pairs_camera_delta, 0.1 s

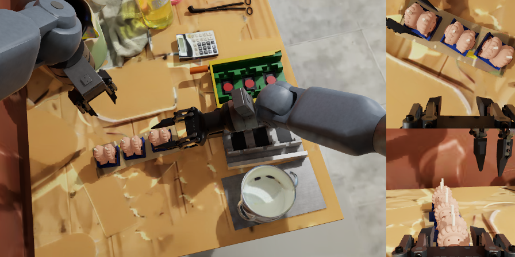R -87 21 879, -94 25 25, -15 -92 37, 47. L -204 -48 847, 7 35 94, -78 60 -17, 47. Camera 868, -7 -35 -93

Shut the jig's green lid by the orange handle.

R: position x=+9 y=-3 z=-5 rotation rx=-0.1 ry=-0.1 rz=-0.1 grip=+1 | L: position x=+0 y=+0 z=+0 rotation rx=+0.0 ry=+0.0 rz=-0.1 grip=+1
